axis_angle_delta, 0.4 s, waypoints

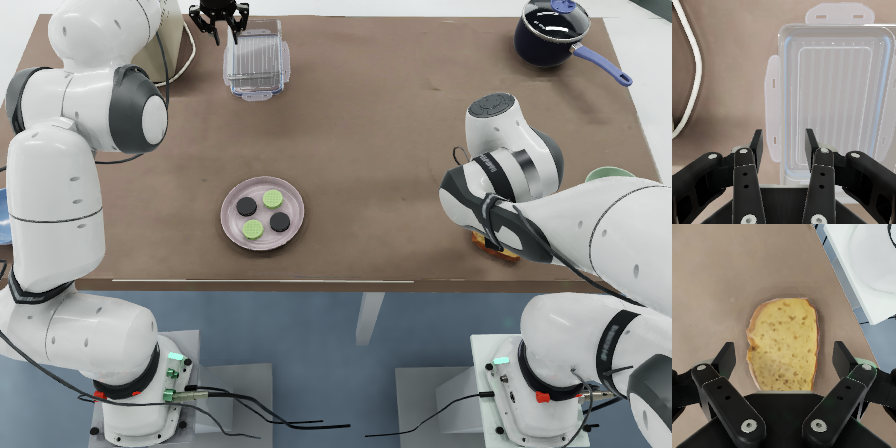R 248 -345 44, -20 -34 -92, -90 43 4, 87. L 746 279 94, 0 1 -100, 9 -100 -1, 42. Camera -167 9 911, 45 0 -89, 1 -100 1

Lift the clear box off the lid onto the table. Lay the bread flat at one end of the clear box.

right position: 0.0 0.3 -3.2; rotation: 0.18 -0.25 -0.95 1.3
left position: 0.1 0.1 -3.9; gripper: 4.2
